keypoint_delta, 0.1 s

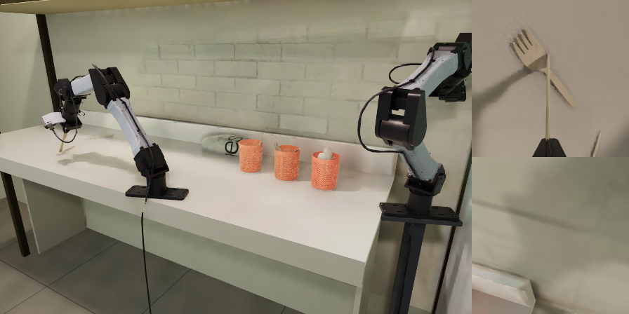R 606 172 1048, 15 53 83, 98 1 -19, 98. L -728 359 1382, -49 77 41, -60 -64 48, 1. Camera 478, 0 33 94, 100 1 0

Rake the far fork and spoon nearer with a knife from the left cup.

R500500500495500501504500499 L526491469517523481514514484
